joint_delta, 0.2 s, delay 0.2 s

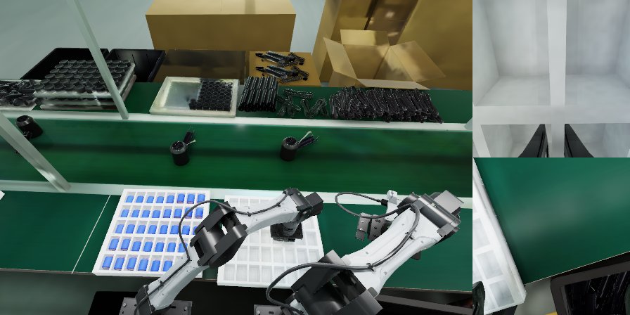R joints -57 82 82 -76 -10 -36, 182 -422 213, 27 -9 -96, -34 -94 -1, 97. L joints -58 139 118 -70 0 -58, 244 -193 27, -1 2 -100, -1 -100 -2, 13. Camera -89 -48 853, 65 3 -76, 5 -100 0

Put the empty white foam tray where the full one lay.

R500500500500500500501 L499501544456502498487
